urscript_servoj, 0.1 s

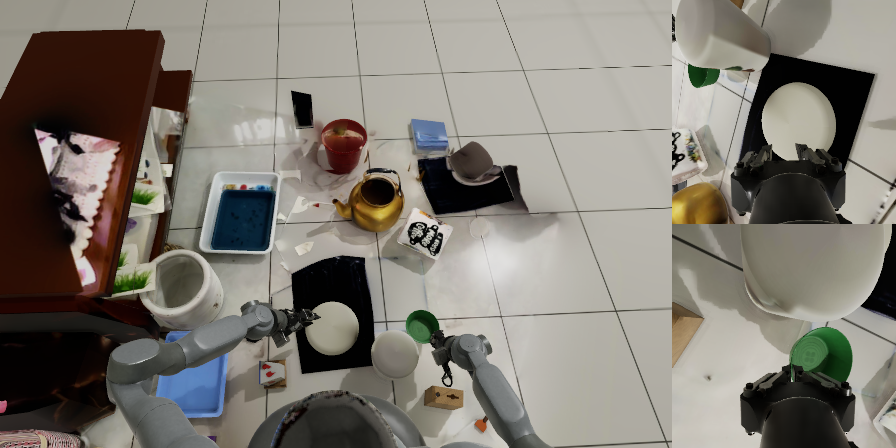R joints -67 44 12 91 -52 6 -49, 379 -342 94, 31 13 -94, 87 35 34, 3. L joints 3 -47 73 -82 33 -10 17, 457 60 139, 23 -54 -81, -35 74 -58, 36. Camera 66 -1 1542, 48 -2 -88, -4 -100 0
servoj([-1.1747, 0.7722, 0.2084, 1.5857, -0.9147, 0.1048, -0.8544]) # right
rq_move(246) # right
servoj([0.0607, -0.8289, 1.2788, -1.4253, 0.5727, -0.1798, 0.2965]) # left
rq_move(160) # left

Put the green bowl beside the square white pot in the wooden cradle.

servoj([-1.0955, 0.7990, 0.1711, 1.5652, -0.9299, 0.1309, -0.8928]) # right
rq_move(255) # right
servoj([0.0345, -0.8507, 1.2302, -1.4867, 0.5373, -0.1426, 0.4393]) # left
rq_move(161) # left
